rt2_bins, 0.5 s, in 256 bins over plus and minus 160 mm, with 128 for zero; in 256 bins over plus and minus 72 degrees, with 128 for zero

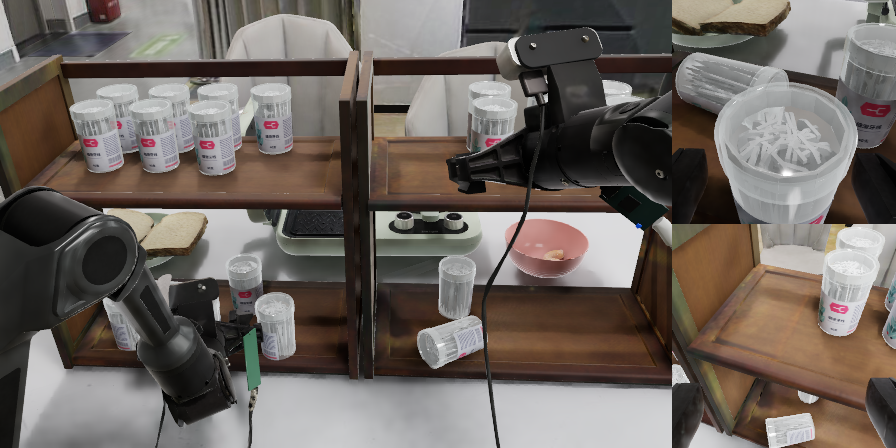R 303 -144 356, 84 31 -44, 35 -94 1, 83. L 410 221 59, 90 27 -34, 29 -96 -1, 71. Camera -249 -31 604, 86 8 -50, 7 -100 -3

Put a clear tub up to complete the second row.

0 128 128 128 128 128 128 0 127 128 128 128 128 128 131
